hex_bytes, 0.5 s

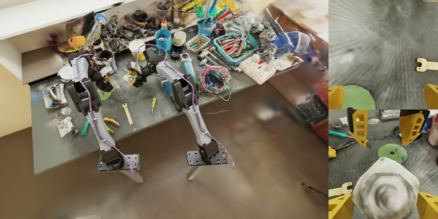R -210 788 632, -89 43 -17, -21 -3 98, 60. L -332 807 613, 50 86 10, 48 -18 -86, 79. Camera 925, -2 88 48, 100 2 0

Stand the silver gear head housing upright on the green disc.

7F87FC7FA800803805C9195694B7AF7599BF92D294
